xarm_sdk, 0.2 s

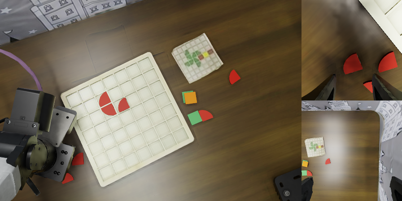R 272 -354 302, 43 2 -90, -1 -100 -3, 90. L 231 184 32, -1 1 -100, -62 -78 0, 41. Camera 151 4 757, 16 -6 -99, -36 -93 0
right.set_servo_cartesian([272.1, -354.4, 301.9, -178.3, -25.1, -1.2])
right.set_gripper_position(850)
left.set_servo_cartesian([231.2, 184.5, 31.9, -179.8, 0.5, -38.6])
left.set_gripper_position(392)

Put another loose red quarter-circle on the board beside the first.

right.set_servo_cartesian([272.1, -354.4, 302.0, -178.3, -25.1, -1.2])
left.set_servo_cartesian([230.5, 185.5, 20.3, -179.9, 1.1, -38.2])
left.set_gripper_position(382)
